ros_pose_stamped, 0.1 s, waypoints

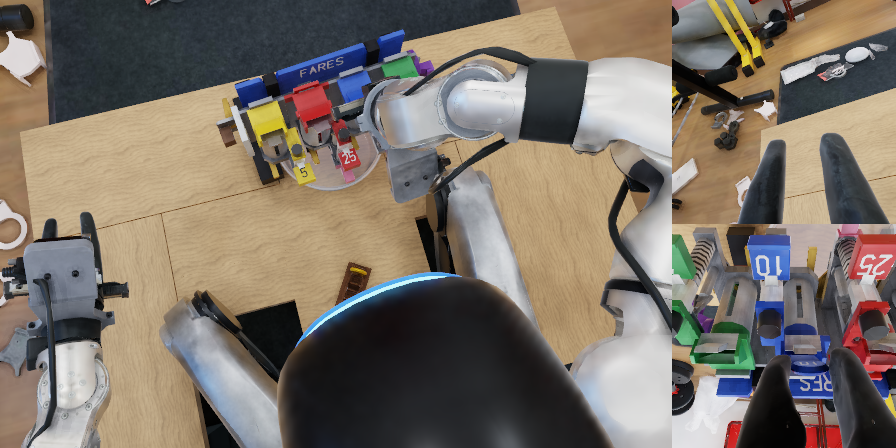R 344 -103 398, 48 -2 -88, 3 100 0, 21. L 329 244 425, 96 -10 -26, -20 -90 -39, 20. Camera 118 34 942, 21 -9 -97, -38 -92 0
right_pose: {position: {x: 0.3442, y: -0.1027, z: 0.3979}, orientation: {x: 0.017, y: 0.969, z: -0.004, w: 0.245}}
right_gripper: {position: 0.0208}
left_pose: {position: {x: 0.3291, y: 0.2443, z: 0.4255}, orientation: {x: -0.767, y: 0.206, z: -0.600, w: 0.097}}
left_gripper: {position: 0.0205}

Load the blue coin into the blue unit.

right_pose: {position: {x: 0.3443, y: -0.1037, z: 0.3935}, orientation: {x: 0.018, y: 0.975, z: -0.004, w: 0.220}}
right_gripper: {position: 0.0000}
left_pose: {position: {x: 0.3290, y: 0.2443, z: 0.4255}, orientation: {x: -0.768, y: 0.210, z: -0.598, w: 0.094}}
left_gripper: {position: 0.0210}
